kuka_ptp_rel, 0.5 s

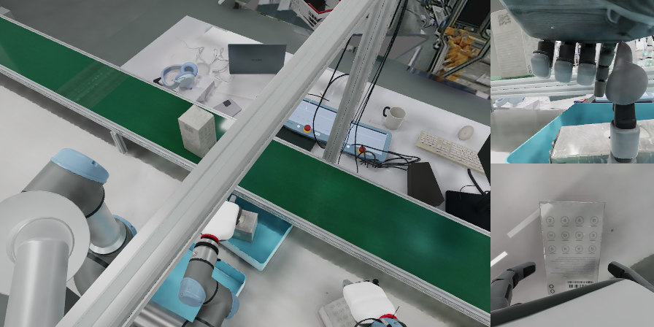R joints 34 -73 130 -237 -83 -123, 433 -243 129, -1 0 -100, 55 84 0, 99, tips -28 60 215, -29 180 214, -33 93 138, -54 91 136, -77 93 132. L joints -2 -127 -98 137 18 3, 453 266 138, 34 10 -93, 89 28 36, 106, tips 5 64 206, 3 192 204, 21 107 130, 41 110 127, 63 116 119. Camera 19 -113 1278, 48 33 -82, 56 -83 0

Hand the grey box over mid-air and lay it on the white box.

R: GRIP(105.9)
L: PTP_REL {A1 -0.27, A2 -0.14, A3 2.45, A4 -3.13, A5 0.00, A6 0.87}
